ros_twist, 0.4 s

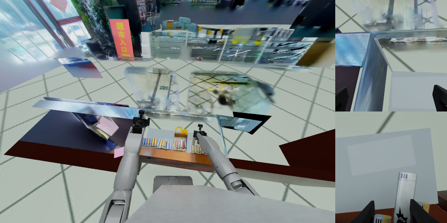R 543 -240 54, 43 -8 -90, -22 -98 -2, 37. L 596 293 277, 79 9 -61, -2 -99 -17, 89. Base. Camera 160 60 1003, 58 1 -81, 1 -100 -1

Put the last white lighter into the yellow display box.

right_twist: {linear: {x: -0.002, y: -0.007, z: -0.002}, angular: {x: -0.01, y: 0.01, z: -0.01}}
right_gripper: {position: 0.039}
left_twist: {linear: {x: 0.000, y: 0.000, z: 0.000}, angular: {x: 0.00, y: 0.00, z: 0.00}}
left_gripper: {position: 0.089}
cmd_vel: {linear: {x: 0.000, y: 0.000}, angular: {z: 0.000}}
